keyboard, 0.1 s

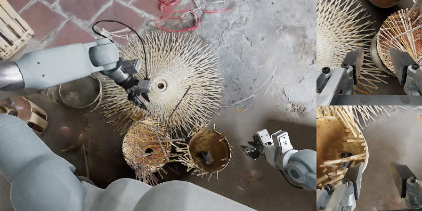R 358 921 160, -21 91 37, 92 6 39, 40. L -46 869 316, 43 86 -26, -20 -19 -96, 39. Camera 1187, 0 94 34, 100 0 0

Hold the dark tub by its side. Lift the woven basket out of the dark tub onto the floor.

-
